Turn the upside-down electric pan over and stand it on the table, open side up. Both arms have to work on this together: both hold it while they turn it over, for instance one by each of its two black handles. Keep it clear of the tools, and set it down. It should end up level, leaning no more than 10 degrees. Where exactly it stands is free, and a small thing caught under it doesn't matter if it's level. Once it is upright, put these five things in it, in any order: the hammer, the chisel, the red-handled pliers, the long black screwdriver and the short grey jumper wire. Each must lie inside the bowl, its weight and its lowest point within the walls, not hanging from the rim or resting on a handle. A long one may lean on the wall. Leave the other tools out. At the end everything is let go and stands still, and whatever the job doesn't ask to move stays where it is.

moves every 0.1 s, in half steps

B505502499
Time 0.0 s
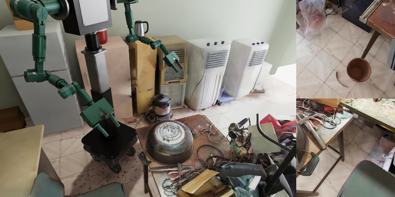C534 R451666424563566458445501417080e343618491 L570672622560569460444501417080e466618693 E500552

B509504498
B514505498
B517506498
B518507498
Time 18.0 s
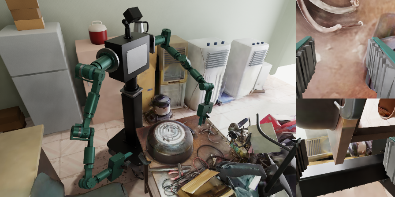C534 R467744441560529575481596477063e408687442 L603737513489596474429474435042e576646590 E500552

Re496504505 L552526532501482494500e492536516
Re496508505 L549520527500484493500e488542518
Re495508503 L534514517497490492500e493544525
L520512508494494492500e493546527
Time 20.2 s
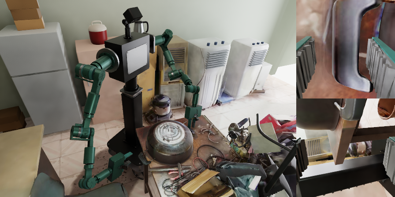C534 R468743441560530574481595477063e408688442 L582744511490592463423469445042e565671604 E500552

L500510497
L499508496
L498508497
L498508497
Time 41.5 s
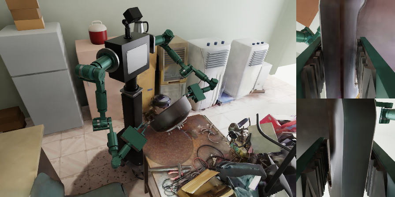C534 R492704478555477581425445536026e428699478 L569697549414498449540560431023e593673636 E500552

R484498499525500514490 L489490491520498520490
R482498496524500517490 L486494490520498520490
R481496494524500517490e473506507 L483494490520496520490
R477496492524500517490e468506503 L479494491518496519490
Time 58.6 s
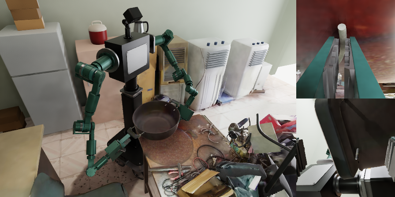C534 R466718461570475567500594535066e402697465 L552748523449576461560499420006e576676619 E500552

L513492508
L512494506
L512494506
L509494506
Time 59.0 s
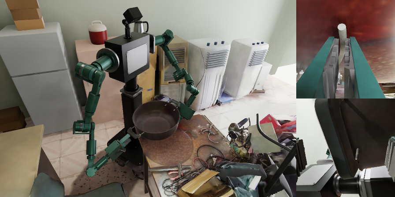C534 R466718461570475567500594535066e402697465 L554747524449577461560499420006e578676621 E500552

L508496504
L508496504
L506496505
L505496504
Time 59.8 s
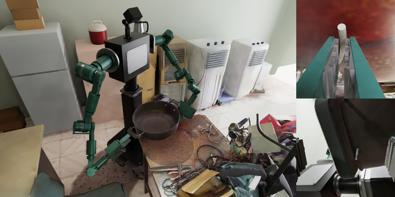C534 R466718461570475567500594535066e402697465 L557746526449577461560500420006e580676622 E500552

L505496504
L505496504
L505496504
L505496504
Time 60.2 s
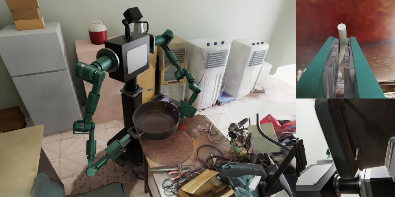C534 R466718461570475567500594535066e402697465 L559745527449577461560500420006e581675623 E500552

L504498502
hold
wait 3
L547464501498496497500e523490511
L649380506494484492500e568468533
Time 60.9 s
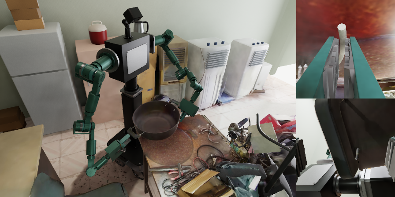C534 R466718461570475567500594535066e402697465 L567737528451577459562498422006e585674625 E500552

L722316526490474485500e594450553
L687340531490476485500e576456549
L583434519496488491500e531480522
L512490503
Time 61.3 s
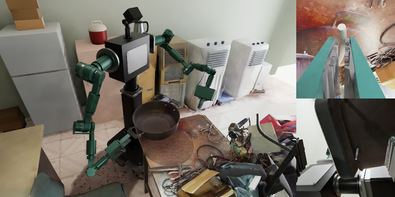C534 R466718461570475567500594535066e402697465 L597712532463578448572488431006e598667633 E500552

hold
hold
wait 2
L476480480500506503500e499490478
L415424436497518507500e490466428
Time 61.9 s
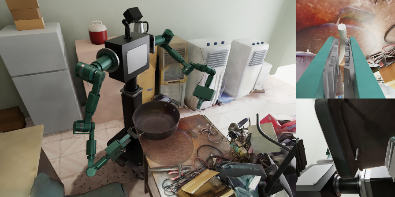C534 R466718461570475567500594535066e402697465 L592709529460577451569490429006e596664628 E500552

L345358397494532509500e476432377
L303322395496544505500e462404353
L292320422500548500500e448386355
L322350457501540494500e446396389
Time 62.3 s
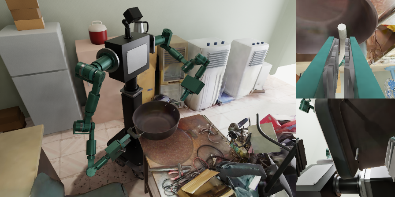C534 R466718461570475567500594535066e402697465 L552674510445575464545491411006e589646602 E500552

L386408485500526493500e462432436
L456466497499510496500e486474478
L493494500
hold
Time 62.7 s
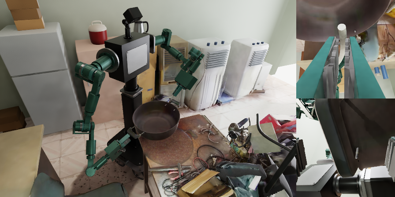C534 R465718461571475566500594535066e402697465 L542666509444577469538490408006e584640594 E500552

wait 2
L490534490503498500500e489516498
L461616474510492503500e458552496
L423708469515486504500e422592497
L392760484517486500500e395612504
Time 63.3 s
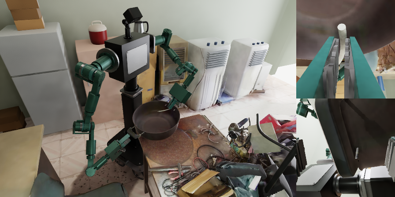C534 R465718461571475566500594535066e402697465 L531697504445579471545498411006e574651594 E500552

L377760510514490495500e383606515
L381716529510496493500e394586520
L418634530505500496500e429550514
L469550515e473520507
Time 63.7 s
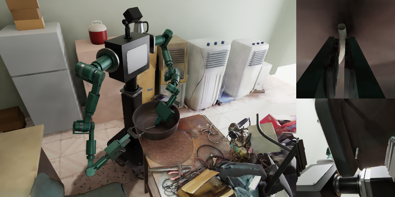C534 R465718461571475566500594535066e402697465 L511735508449582474547502412006e555666597 E500552

L494508502
hold
hold
hold
hold
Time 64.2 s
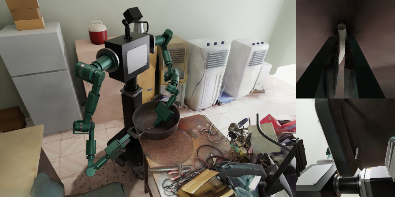C534 R465718461571475566500594535066e402697465 L511736509449582474547502412006e555667597 E500552

L500502500500500500540
L500502500500500500540
L500500500500500500531
L500500500500500500519
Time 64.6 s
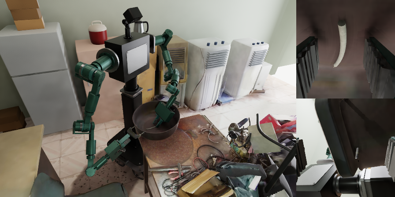C534 R465718461571475566500594535066e402697465 L511736509449582474547502412041e555667597 E500552

L500502500500500500508
hold
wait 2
L504488502
L507478503
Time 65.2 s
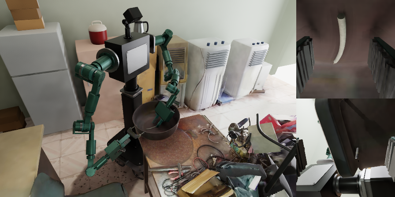C534 R465718461571475566500594535066e402697465 L511734508449582474547501412045e556667597 E500552

L508474504
L508474504
L507486503e526488499
L503496500e520488498
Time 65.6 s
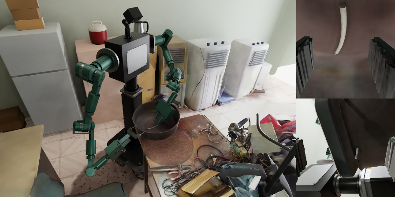C534 R465718461571475566500594535066e402697465 L512729509449582474547502412045e560666598 E500552

hold
hold
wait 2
L505484504502500503500e510496500
L519438513505500511500e538484502
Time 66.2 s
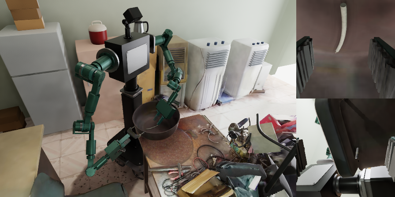C534 R465718461571475566500594535066e402697465 L512728509448582475547502412045e561665598 E500552

L537378530507502520500e575468508
L553324553506508525500e600452516
L565290584505516524500e614438524
L570282615502524516500e612428533
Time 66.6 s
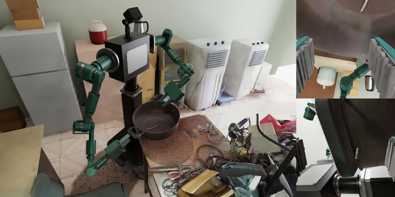C534 R465718461571475566500594535066e402697465 L524687525432572484537515408045e583654602 E500552

L569296637497530507500e604426538
L566334643496528498500e588432543
L557382624495524494500e565446539
L536436578495514494500e538468525
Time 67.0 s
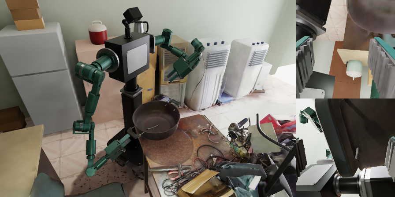C534 R465718461571475566500594535066e402697465 L537655552431572495520513403045e600641609 E500552

L515476531498504497500e515488511
L504496505
hold
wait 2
R520500498491494501500e511498487
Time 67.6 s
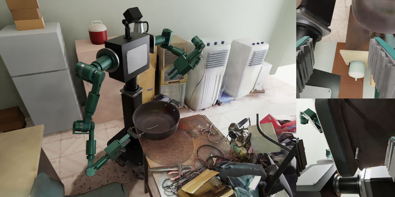C534 R466718461570476567499594534066e403696463 L537653554431572496519512403045e601640611 E500552

R570500491465476503500e540490456
R620500478434462504500e574476422
R645496452410460501500e590460403
R645484424402468497500e591448400
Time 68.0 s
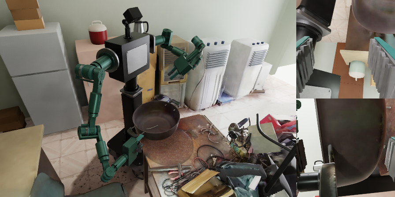C534 R491718455550519584495598481066e416691449 L537653554431572496519512402045e601640610 E500552

R619478416410480496500e572446418
R578476437442490495500e545462450
R529490472479496498500e518484480
R504498495
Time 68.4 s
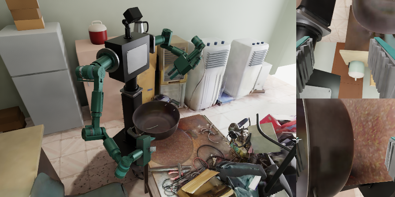C534 R505715444545547576500585447066e426684438 L538653554431572495519512403045e601640611 E500552

hold
hold
hold
R506506501494498502500e504498499
R525516504479490505500e524490493
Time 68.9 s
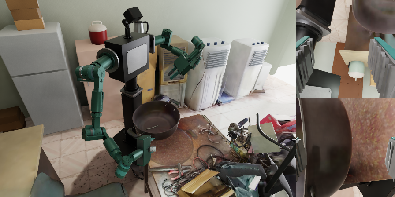C534 R506716445542551575499583444066e428683438 L538653554431572495519512403045e601640611 E500552

R549522500460482509500e547476484
R564524486444476511500e564462476
R576514462431474507500e573450472
R584496439421474503500e575442471
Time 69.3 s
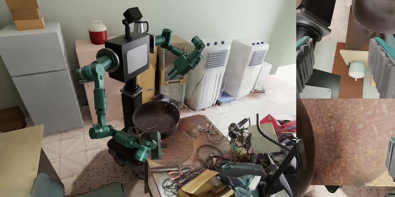C534 R520720440527582551507551414066e440675434 L538653554431572496519512403045e601640611 E500552

R584476422420476498500e567440474
R581456414425480495500e557440476
R565450426441486493500e542452482
R539464455464492494500e523472491
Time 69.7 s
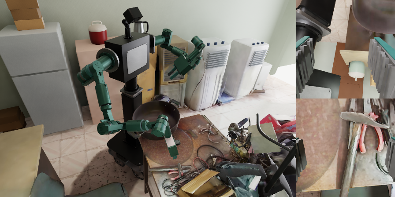C534 R535712424526596509520504402066e451664429 L538653554431572496519512403045e601640611 E500552

R516482484488498497500e506490495
R503498498
hold
hold
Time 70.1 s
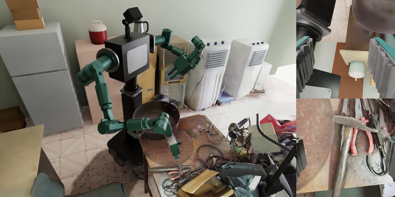C534 R536711423527596506521501402066e451663429 L538653554431572496519512403045e601640611 E500552

hold
R487544499499506506500e490510503
R452640495499522516500e463534507
R417706493497532524500e444548511
R419668497497524520500e454536511
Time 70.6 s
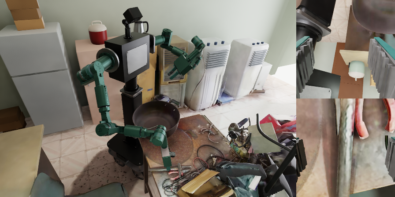C534 R524741422515599502505501400066e445669430 L538653554431572496519512403045e601640611 E500552

R458570500499508508500e478516504
R492512499
hold
hold
hold
